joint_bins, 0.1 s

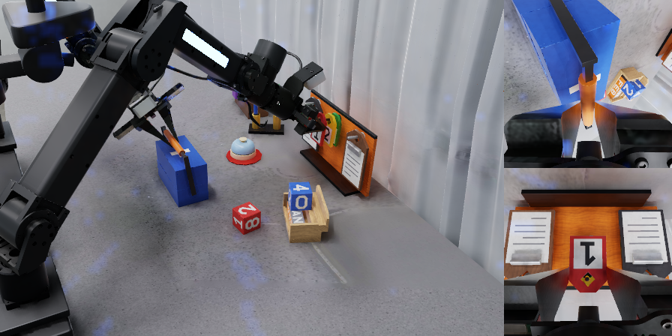R joints 23 138 103 -1 23 17, 605 -65 132, 81 -7 -58, 9 100 1, 43. L joints -22 98 39 12 28 72, 322 35 117, 35 -66 -67, 87 -5 50, 14. Camera 23 -833 611, 41 74 -53, 87 -49 0

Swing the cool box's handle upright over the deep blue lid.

128 128 128 128 128 128 101 129 130 130 127 129 129 17
